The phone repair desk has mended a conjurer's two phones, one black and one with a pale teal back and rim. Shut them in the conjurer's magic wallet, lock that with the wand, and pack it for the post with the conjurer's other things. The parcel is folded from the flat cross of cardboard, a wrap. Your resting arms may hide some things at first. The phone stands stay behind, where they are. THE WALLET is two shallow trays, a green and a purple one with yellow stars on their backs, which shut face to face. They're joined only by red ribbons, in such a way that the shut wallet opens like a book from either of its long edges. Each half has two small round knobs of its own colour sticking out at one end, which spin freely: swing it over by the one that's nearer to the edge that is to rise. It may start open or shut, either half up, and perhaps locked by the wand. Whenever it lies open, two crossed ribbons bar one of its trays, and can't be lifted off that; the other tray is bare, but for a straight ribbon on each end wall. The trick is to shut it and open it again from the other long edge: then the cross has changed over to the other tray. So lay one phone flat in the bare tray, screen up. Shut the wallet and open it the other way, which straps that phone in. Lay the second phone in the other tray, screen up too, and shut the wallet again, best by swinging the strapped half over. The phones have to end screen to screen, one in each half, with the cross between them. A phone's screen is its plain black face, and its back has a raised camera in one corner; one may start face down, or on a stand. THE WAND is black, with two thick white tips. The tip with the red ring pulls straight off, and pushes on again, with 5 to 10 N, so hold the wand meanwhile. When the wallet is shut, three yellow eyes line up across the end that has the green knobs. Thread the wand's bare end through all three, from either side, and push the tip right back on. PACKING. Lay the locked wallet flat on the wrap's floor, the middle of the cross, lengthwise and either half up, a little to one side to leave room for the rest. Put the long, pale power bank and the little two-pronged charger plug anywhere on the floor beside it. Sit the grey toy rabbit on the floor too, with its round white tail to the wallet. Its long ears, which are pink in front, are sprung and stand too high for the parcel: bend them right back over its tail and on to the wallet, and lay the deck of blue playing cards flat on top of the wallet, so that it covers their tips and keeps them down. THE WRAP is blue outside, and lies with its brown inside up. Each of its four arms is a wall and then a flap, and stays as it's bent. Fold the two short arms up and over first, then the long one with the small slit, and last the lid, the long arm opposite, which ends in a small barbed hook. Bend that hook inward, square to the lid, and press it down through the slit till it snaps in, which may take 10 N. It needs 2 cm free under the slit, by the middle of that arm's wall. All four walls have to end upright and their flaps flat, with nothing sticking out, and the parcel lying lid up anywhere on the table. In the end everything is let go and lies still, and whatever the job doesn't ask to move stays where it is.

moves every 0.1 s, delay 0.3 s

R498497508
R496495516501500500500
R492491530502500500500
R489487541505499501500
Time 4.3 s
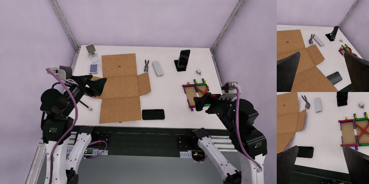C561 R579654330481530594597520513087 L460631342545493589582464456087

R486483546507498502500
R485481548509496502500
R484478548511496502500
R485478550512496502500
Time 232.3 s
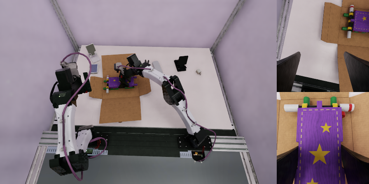C561 R469723394415552491491501600075 L423677357486563576598499519086

R500506498
R500505498
R500504498
R501504498
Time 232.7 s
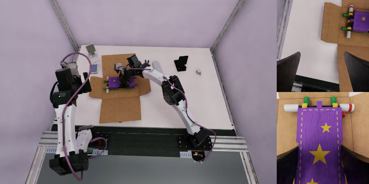C561 R468724394415551491490501600075 L423677357486563576598499519086

R501504498
R501504498
R501504498
R501504498
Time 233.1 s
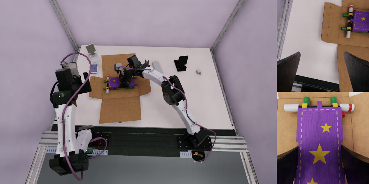C561 R468724395414551491490500600075 L423677357486563576598499519086

R501504498
R501504498
R501503498
R501503499
R501503499
R501503499
R501503500
R501503499
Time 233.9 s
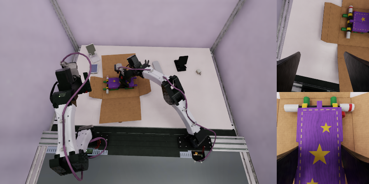C561 R468724394414550490489500599075 L423677357486563576598499519086

R501503499
R501503498
R501504497
R502504497
R502504497499499499490
R502505497
R502506497
R502507497
R502509497
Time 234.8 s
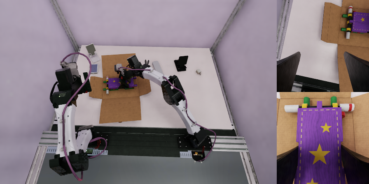C561 R468725394414550490489500599075 L423677357486563576598499519086

R502510497
R502510497
R502510497
R502510497
R502510497
R502510497
R502510497
R502510497
R502510497
R502510497
R502510497
R502509498
R502507499
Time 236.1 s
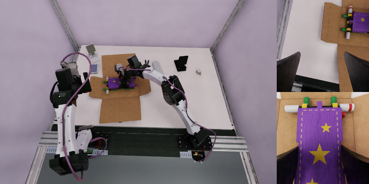C561 R468725394413549490488500599075 L423677357486563576598499519086

R503505501500501499490
R503503502
R503502503
R503501503
R502501503500501499514
R502501503500501499513
R502501503500501499513
R505504503499502497500
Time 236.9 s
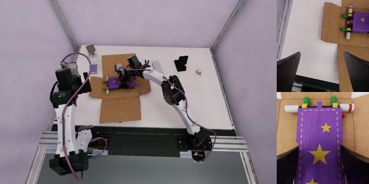C561 R468725394413549489488500599075 L423677357486563576598499519086

R507507502497503496500
R507508502497503495500
R507508501497503495500
R507505501497503495500
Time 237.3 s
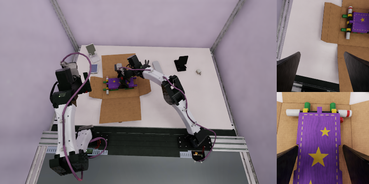C561 R467723394412546489486497599087 L423677357486563576598499519086

R507502501497504495500
R507495501497504495500
R507487501497504495500
R508474502497504495500
R508461503497504496500
R514450509498506496500
R522447512498508496500
R536449521497511496500
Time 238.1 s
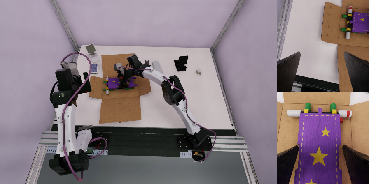C561 R466721394412546488486497599087 L423677357486563576598499519086

R549450531498515496500
R555454536499517496500
R554457535499517497500
R549461530499516497500
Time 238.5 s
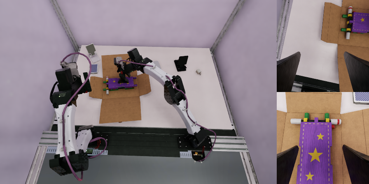C561 R467710397411545490487496599087 L423677357486563576598499519086

R534472517498513496500
R534476516498513496500
R536476517498514496500
R543474521498516496500
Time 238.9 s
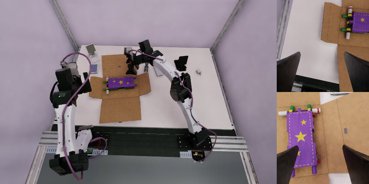C561 R482701409410544502499494600087 L423677357486563576598499519086

R539478518498515496500
R546482521497516495500
R547487520496517495500
R549488521495517495500
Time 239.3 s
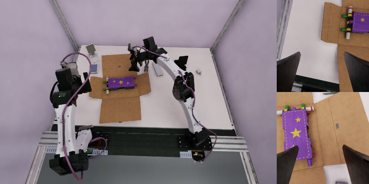C561 R489696414410543508506493600087 L423677357486563576598499519086

R540490514495515495500
R543487515496516495500
R545485514496516495500
R551484516496518495500
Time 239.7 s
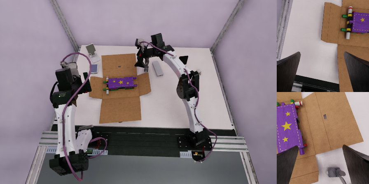C561 R498693420411543516514493599087 L423677357486563576598499519086

R542486511496515496500
R547489512495516496500
R548492511495517496500
R552492513495518496500
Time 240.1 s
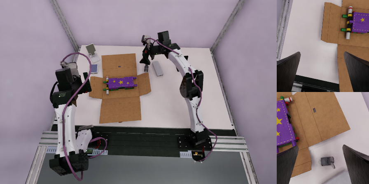C561 R509691427413543525524492597087 L423677357486563576598499519086

R543491510496516496500
R545488512497516496500
R547489510497517496500
R553490511497518496500
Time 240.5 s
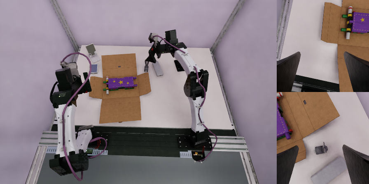C561 R520691430416544531532495594087 L423677357486563576598499519086

R543491507497515496500
R547490509498516497500
R549491507497517497500
R554493507496518497500
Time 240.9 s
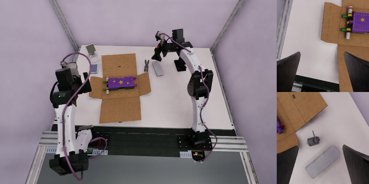C561 R529690433419545537540495592087 L423677357486563576598499519086

R544491505497516497500
R547491505497517497500
R549494503497517497500
R555495503496518497500
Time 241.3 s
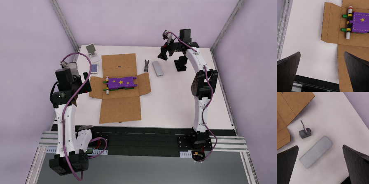C561 R543690437423546545549496587087 L423677357486563576598499519086

R543494502497515497500
R548495502497517497500
R549497499497517497500
R554498498496518498500
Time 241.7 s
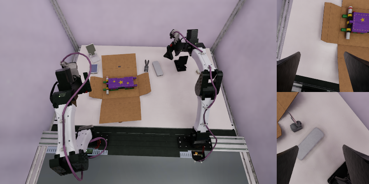C561 R554691438428546552557496582087 L423677357486563576598499519086

R543495498497516498500
R547495499497517498500
R548498497497517498500
R554500495497518498500
